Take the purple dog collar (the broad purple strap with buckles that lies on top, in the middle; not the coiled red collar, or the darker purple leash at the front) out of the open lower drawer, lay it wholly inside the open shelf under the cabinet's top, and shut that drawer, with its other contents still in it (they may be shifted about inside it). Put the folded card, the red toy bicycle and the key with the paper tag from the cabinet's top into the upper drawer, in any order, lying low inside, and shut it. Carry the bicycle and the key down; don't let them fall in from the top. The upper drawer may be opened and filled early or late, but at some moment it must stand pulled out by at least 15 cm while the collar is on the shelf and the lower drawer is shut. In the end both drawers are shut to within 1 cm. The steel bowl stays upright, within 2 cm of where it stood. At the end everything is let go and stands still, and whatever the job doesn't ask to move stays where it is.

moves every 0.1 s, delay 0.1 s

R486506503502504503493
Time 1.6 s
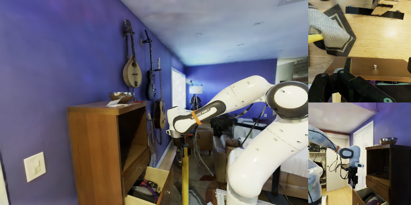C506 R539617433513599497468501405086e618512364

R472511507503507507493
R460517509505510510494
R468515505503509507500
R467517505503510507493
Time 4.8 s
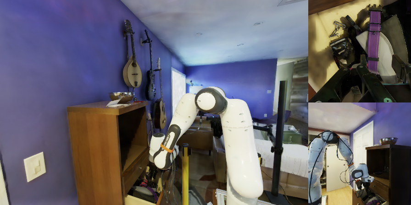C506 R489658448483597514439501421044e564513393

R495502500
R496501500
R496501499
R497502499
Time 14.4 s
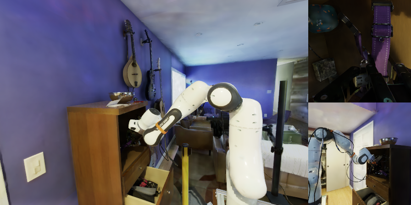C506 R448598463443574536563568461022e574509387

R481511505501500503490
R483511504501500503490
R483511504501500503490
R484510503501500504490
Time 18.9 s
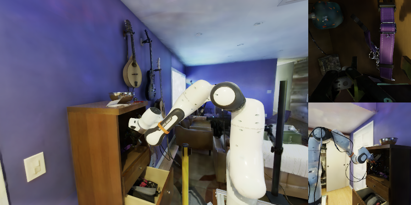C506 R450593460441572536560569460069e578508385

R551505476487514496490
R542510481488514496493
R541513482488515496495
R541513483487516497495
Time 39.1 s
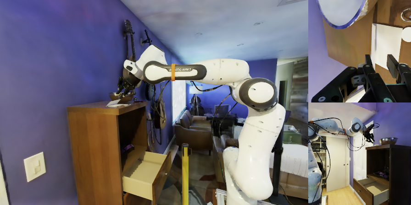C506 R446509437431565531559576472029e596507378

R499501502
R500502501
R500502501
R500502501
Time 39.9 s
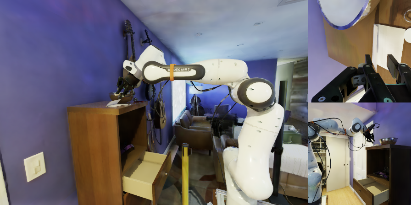C506 R445509438431566531560576473029e595507378

R502501499
hold
hold
hold
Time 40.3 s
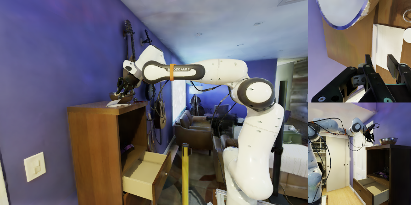C506 R445509438432566531560575472029e595507379

R492509505
R484517510500502501500
R478522512
R475523514501502502500
R476519512501502502500
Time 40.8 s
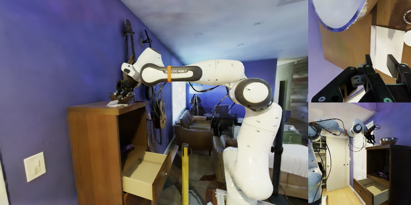C506 R442513440433567531561574472029e592507379

R480514511501502503500
R486506508501502503500
R491500506500502504500
R495497505500502504500
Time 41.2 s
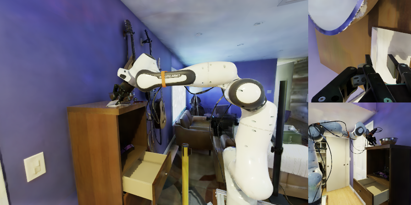C506 R437519442434568532562573472029e588507380

R496496504500502503500
R496497503500502503470
R496497503500502503470
R496498503500502503473
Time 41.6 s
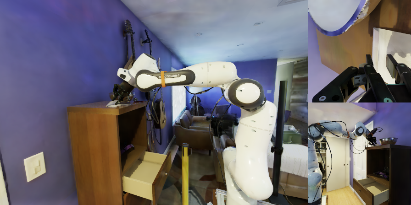C506 R437518442433567532561574472022e588507380

R497500503500502502483
R499501502500501501492
hold
hold
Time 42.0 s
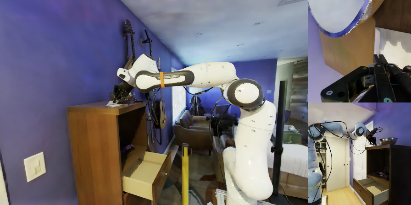C506 R436518443432566532559575471002e587507380

hold
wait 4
R504495498
R507489498
R509482497
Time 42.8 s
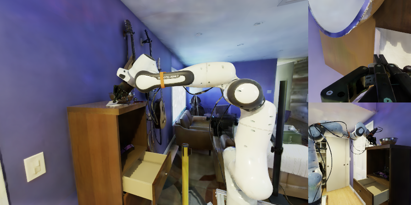C506 R436518443432566533559575471002e587507380

R512477496
R510482497
R509489498
R506496499
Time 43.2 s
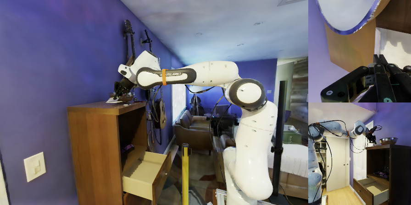C506 R437512442431564533557577471002e589507380

R505499499
R504500499500500497498
R504500499
R503499500
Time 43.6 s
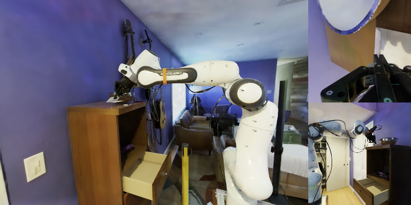C506 R438512442431565533558576471002e589507380

R502498500
hold
hold
hold
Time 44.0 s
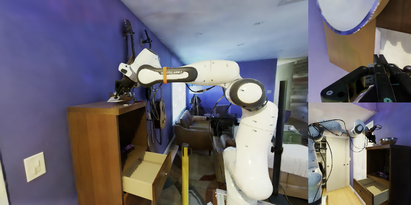C506 R439511442432566533559575471002e589507380

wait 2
R513501494
R527500489
R541500483500500499498
R539502484
R545503482
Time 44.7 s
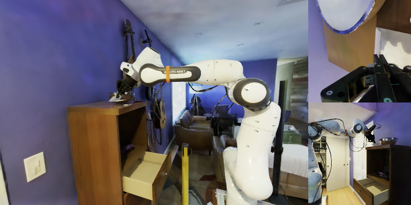C506 R443510440433566533560575472002e593507379

R547505481498500500498
R551507480
R542507483
R543509483498501500498
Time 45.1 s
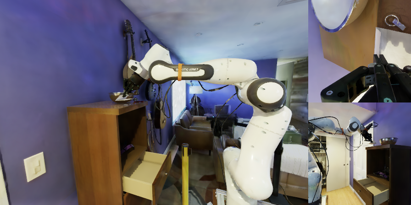C506 R455509436433567533561574472002e604507376

R545511482
R549513481498502499498
R539511484
R531524488497501498498
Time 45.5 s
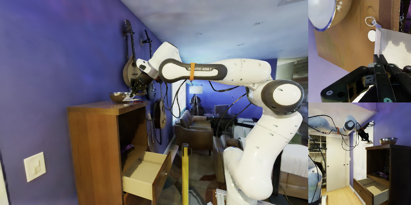C506 R466510431434568532562573472002e614510374

R522538492497501497498
R517550495496501496498
R512556498496501495498
R508556500496501496498
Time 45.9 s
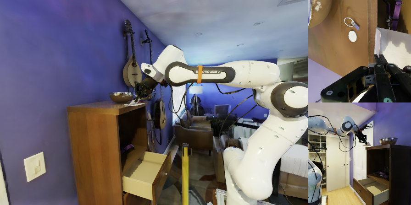C506 R472519429438572531566569470002e620512372

R505554501496501496498
R503539502497501499498
R501537502497501500498
R499539503497501500498
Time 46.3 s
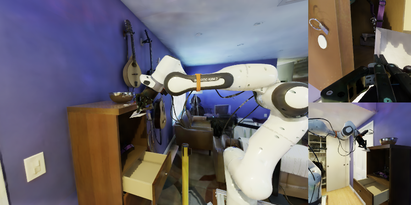C506 R474533428444578528571563468002e620512372

R499546504497501499498
R498537504497501500498
R497539504497501500498
R496540504497501499498
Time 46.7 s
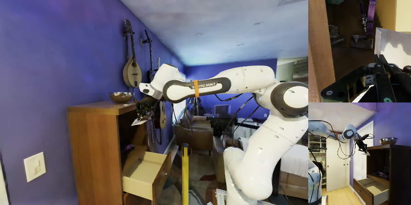C506 R474545429448581526574559467002e620512372

R496546504497501499498
R496536503
R496538504497501500498
R496540504497501499498
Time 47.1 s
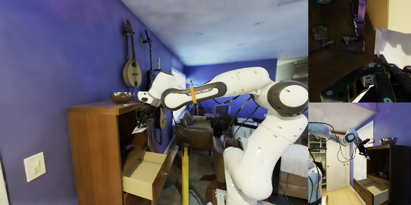C506 R474557429452584525577554466002e618511373

R496546504496501498498
R496537503497501500498
R495539503497500500498
R495540502497500500498
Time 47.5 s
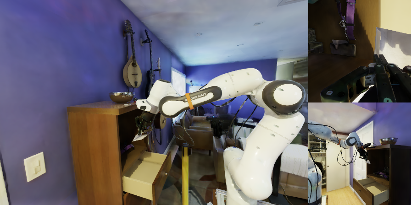C506 R474568430456587523579549464002e614510374

R496546502496500499498
R496536501497500500498
R495538500497500499498
R495540500497500499498
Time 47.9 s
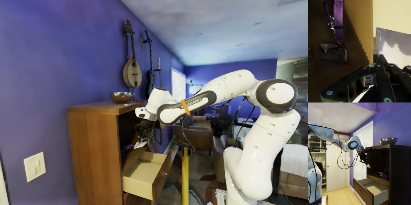C506 R474580431461590521581545462002e610509375

R495545500496499499498
R495536500497499500498
R495538500497499500498
R495540499497499500498
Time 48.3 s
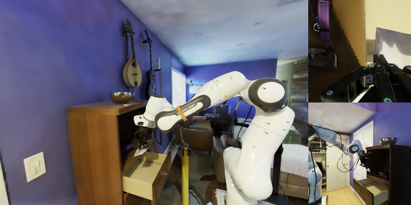C506 R474592432465592519583540461002e605508377

R495546499497499500498
R495537499497499501498
R495539499497499502498
R496540499497499502498
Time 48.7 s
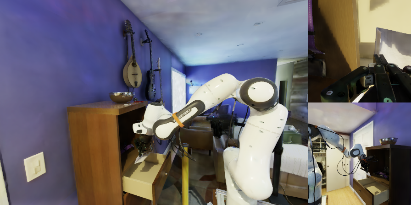C506 R473603432469593518585536461002e598507379

R496545498497499502498
R497536498498500502498
R497538498498500503498
R496539498498500504498
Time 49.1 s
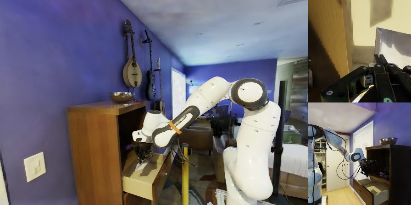C506 R473615432471594517586534461002e591507381

R497542498498500504498
R498536498498500504498
R498532499499500503498
R498527500499500504498
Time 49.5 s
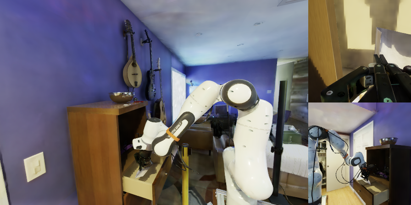C506 R473626432471594516586533461002e584507383

R498523500499500504498
R499520500499500504498
R500516500499500504498
R500513500500500504498
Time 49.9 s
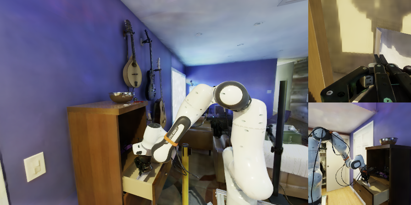C506 R472634432471594515586533461002e578508384

R500510500500500504498
R500509499500501504498
R500509499500501504498
R500509500499501504498
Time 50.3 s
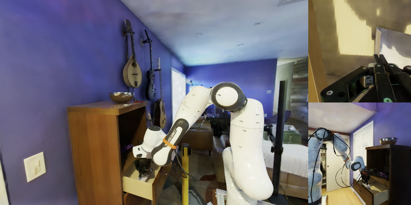C506 R472638432470594515586533461002e575509385

R501506500499501503498
R501503500500501503498
R500500500500500503498
R500499500500500503498
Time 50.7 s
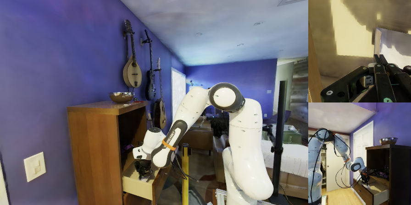C506 R472639432470594515586533461002e573509385

R500499500500500503498
R500499501500501503524
R501500501500501503524
R502500500500500502522
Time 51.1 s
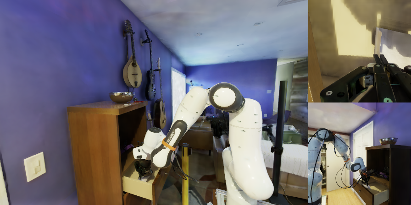C506 R472639432469594515585534461008e573509385

R502500499500500502513
hold
hold
R500498500
